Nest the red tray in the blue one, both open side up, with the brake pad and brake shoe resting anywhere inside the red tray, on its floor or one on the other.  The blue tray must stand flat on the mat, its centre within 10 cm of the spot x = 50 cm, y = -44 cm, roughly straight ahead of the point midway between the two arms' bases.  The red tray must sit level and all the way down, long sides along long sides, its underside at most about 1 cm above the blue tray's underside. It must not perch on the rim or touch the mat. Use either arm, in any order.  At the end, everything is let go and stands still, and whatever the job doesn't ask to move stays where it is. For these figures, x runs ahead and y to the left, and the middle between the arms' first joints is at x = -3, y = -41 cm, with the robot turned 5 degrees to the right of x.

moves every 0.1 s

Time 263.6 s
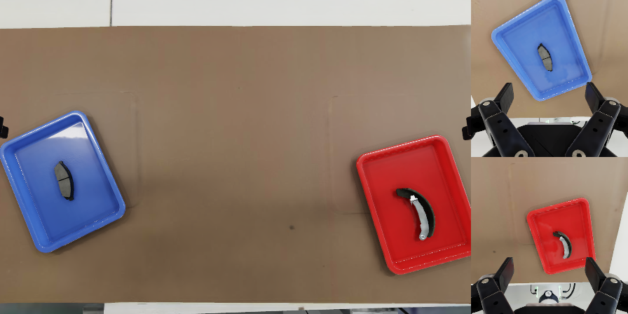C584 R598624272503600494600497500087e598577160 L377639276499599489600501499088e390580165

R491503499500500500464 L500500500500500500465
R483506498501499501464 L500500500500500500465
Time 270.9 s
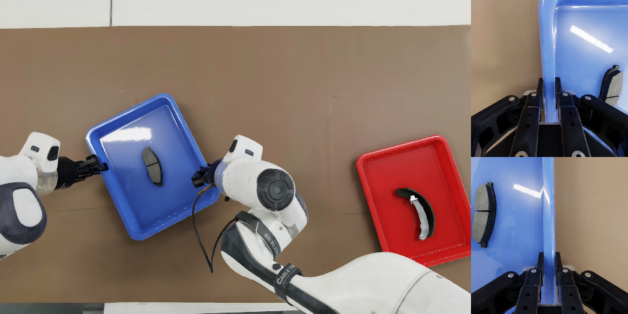C584 R476702265457589516584534542016e579591186 L408702265531594514585466541016e393578156

R597491500 L593493505
R597491502502502501490 L593495507
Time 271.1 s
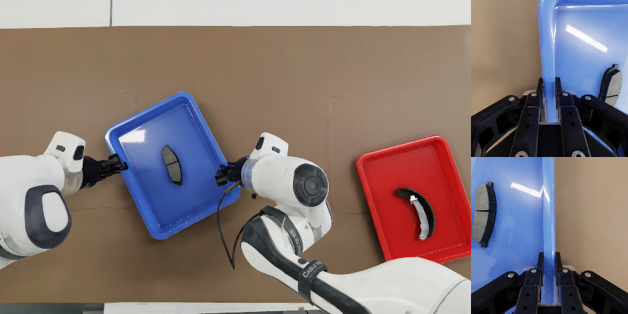C584 R489702266456588515584535542016e585588183 L422701266531594515585466541016e395578157

R597492503503503501490 L593497510
R598493505503503500490 L593499513
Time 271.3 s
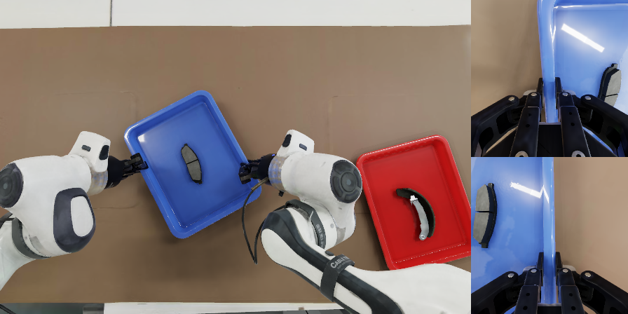C584 R503702267454588515583536543016e591585180 L435700266532594516584465541016e397578158

R587500503502503499490 L582506513
R575506501502503498490 L571512513
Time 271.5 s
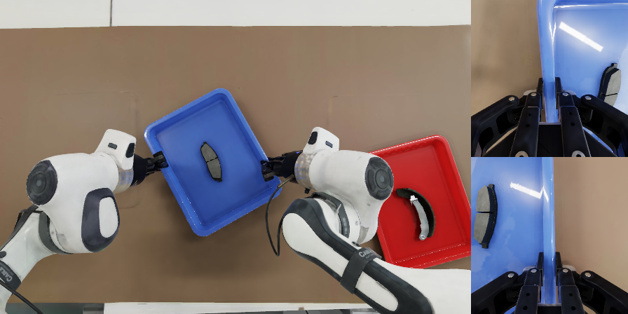C584 R515702269454587516583536543016e594583177 L448701267532593515584464541016e400579162

R551512499501504498490 L547517511
R533515497501504499490 L528520509
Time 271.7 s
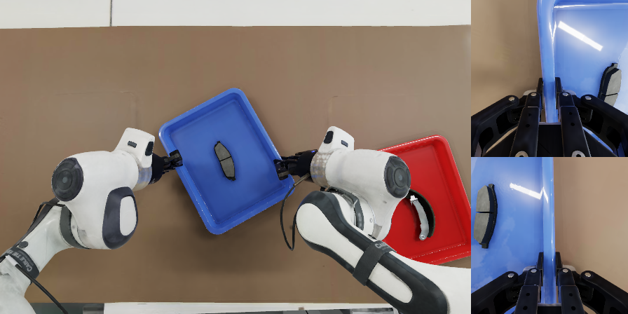C584 R523705269455588515583535543016e595582176 L455704268533593515584464541016e402581166

R517513496502503499490 L513518508
R509512498502503500490 L505514507
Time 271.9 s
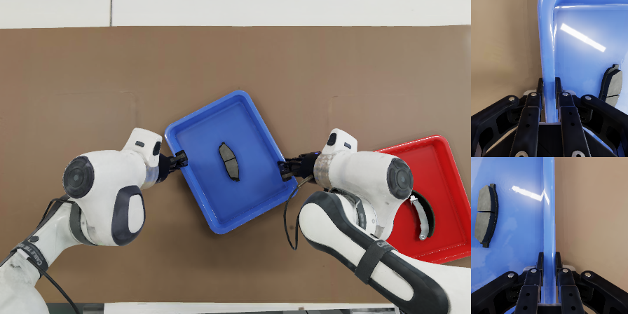C584 R525707268456588515584535542016e596582176 L457707268532594514584465541016e403582169

R506511500502503500490 L502510507
R505511501502502501490 L501507507
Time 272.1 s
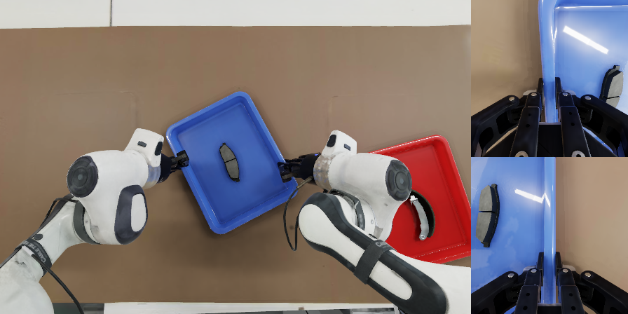C584 R525708268456588515584535542016e596583176 L457709268532594514584465541016e403583170

R506510502502502500490 L502505507
R506509502502502500490 L502504507
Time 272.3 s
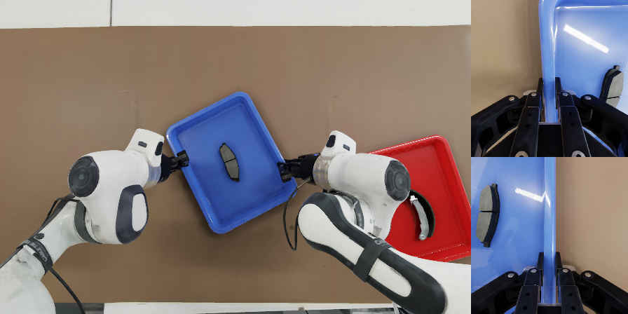C584 R524709268455588516584535542016e596583177 L457710268532594514584465541016e404583170

R506507502502502500490 L502503506
R506506502502503500490 L502502506
